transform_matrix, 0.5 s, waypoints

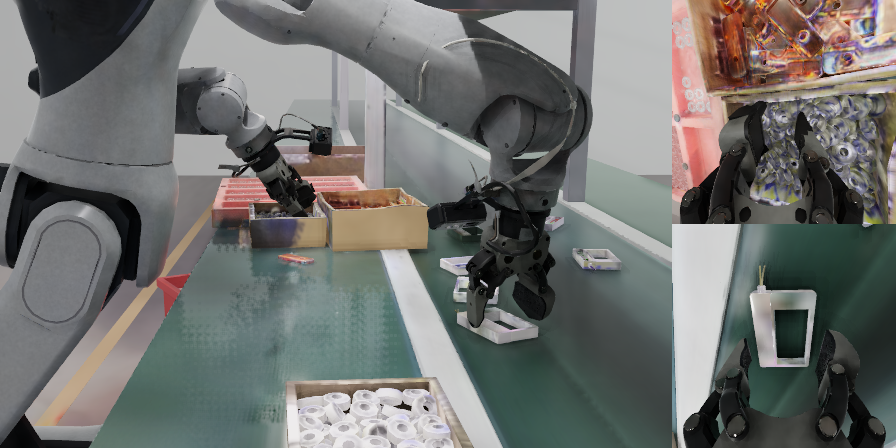R 501 -346 13, -8 20 -98, 92 40 1, 74. L 255 178 47, 53 28 -80, -1 -94 -33, 27. Camera 282 -1275 309, 2 98 -19, 100 -2 0
right matrix: -0.396 0.915 -0.076 0.501 0.892 0.403 0.204 -0.346 0.217 0.013 -0.976 0.013; gripper: 0.074
left matrix: 0.846 -0.006 0.532 0.255 -0.183 -0.942 0.280 0.178 0.500 -0.334 -0.799 0.047; gripper: 0.027

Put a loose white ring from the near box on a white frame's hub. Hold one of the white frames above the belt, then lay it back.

right matrix: -0.395 0.915 -0.082 0.501 0.895 0.403 0.190 -0.345 0.207 0.001 -0.978 0.005; gripper: 0.034
left matrix: 0.852 -0.009 0.524 0.255 -0.184 -0.941 0.282 0.180 0.491 -0.337 -0.804 0.036; gripper: 0.000
